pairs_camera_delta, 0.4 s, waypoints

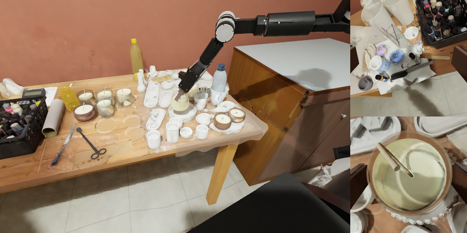R 26 -96 710, -41 53 74, 47 -57 67, 66. L -608 -25 183, -35 5 93, 91 24 33, 74. Base. Head -27 40. Camera 505, 0 -76 -64

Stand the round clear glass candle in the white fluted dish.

R: position x=+13 y=+4 z=+7 grip=-41 | L: position x=+0 y=+0 z=+0 | base forward=+0 left=+0 turn_left=-0.1 | head pan=+0.1 tilt=+0.0
